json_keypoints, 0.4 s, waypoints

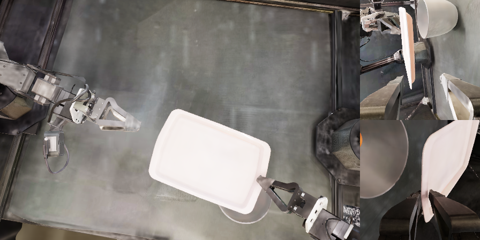R -135 -185 186, 39 76 -53, 13 52 84, 7. L -66 83 196, -24 -93 -26, 7 25 -96, 46. Camera -162 -25 698, 24 4 -97, 15 -99 0
{"right": {"points": [-182.2, -275.5, 248.7, -137.0, -191.9, 174.2, -133.5, -177.9, 197.0]}, "left": {"points": [-37.0, 195.3, 227.3, -63.1, 91.5, 163.7, -68.0, 74.7, 227.5]}}

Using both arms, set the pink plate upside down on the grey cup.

{"right": {"points": [-183.5, -277.5, 248.1, -138.5, -191.2, 177.2, -136.1, -180.9, 194.2]}, "left": {"points": [-39.2, 195.2, 229.9, -66.7, 91.1, 167.5, -71.2, 74.9, 231.6]}}
